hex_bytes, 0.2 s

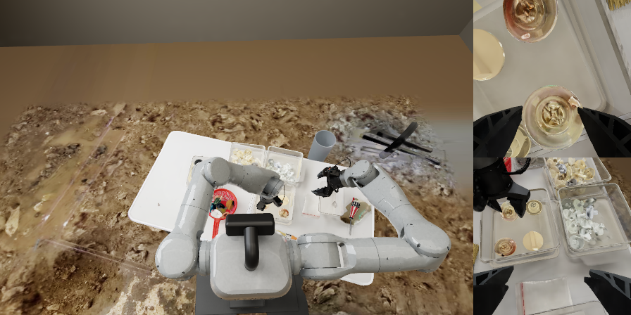R 347 1086 485, -52 82 23, 42 0 91, 78. L 121 1252 454, 0 100 0, -63 0 -78, 55. Camera 1302, -2 86 50, 100 2 0

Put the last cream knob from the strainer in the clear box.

8008008008008008000008047FD8478027F380E6E5
